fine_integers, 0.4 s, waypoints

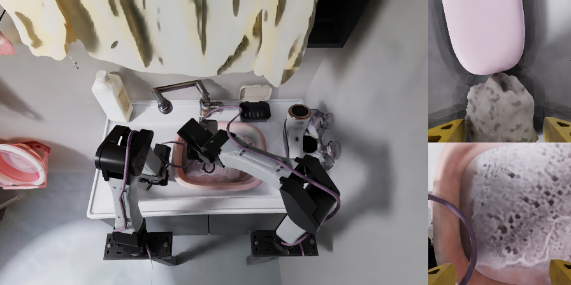R 283 19 117, 46 10 -88, -1 -99 -12, 63. L 276 233 -105, 27 29 -92, -3 -95 -31, 53. Camera -106 3 907, 47 -2 -88, -2 -100 1
28349,1898,11661,-29398,621,-7197,6320,27556,23287,-10521,-28029,1000,-3869,5264

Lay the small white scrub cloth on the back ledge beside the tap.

28335,1944,11703,-29351,598,-7216,6342,27148,23781,-11105,-27940,1092,-3440,4668
